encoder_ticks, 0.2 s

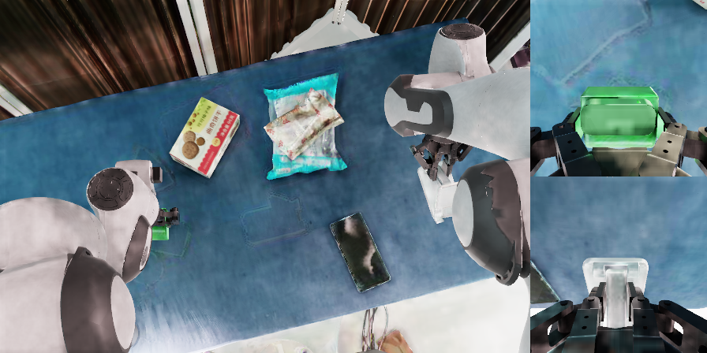R joints -7 48 -7 -107 -2 126 -58, 459 -390 122, -50 -1 -86, 3 -100 -1, 19. L joints -1 46 -1 -129 17 175 -54, 483 210 78, 1 1 -100, -17 -99 -1, 64. Camera 252 17 1245, 23 -5 -97, -21 -98 0
1973,2596,1968,828,2022,3478,1389,19,2041,2573,2035,578,2246,4043,1432,64

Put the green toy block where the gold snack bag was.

1973,2596,1968,828,2022,3478,1389,0,2099,2608,1997,680,2248,3966,1485,24
